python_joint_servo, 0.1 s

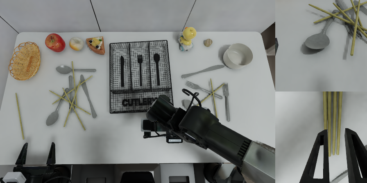R joints 52 104 -86 66 -6 -38, 196 -117 92, 12 2 -99, 99 -1 12, 14. L joints -2 2 -2 4 2 -4, 129 336 96, 99 -1 -11, 0 -100 8, 92. Camera 147 1 699, 27 -1 -96, -2 -100 1
right.servo_j([0.913, 1.809, -1.504, 1.143, -0.105, -0.657])
right.gripper.move(0.014)
left.servo_j([-0.031, 0.039, -0.031, 0.066, 0.026, -0.074])
left.gripper.move(0.092)

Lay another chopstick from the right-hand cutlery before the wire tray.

right.servo_j([0.763, 1.821, -1.486, 1.130, -0.050, -0.601])
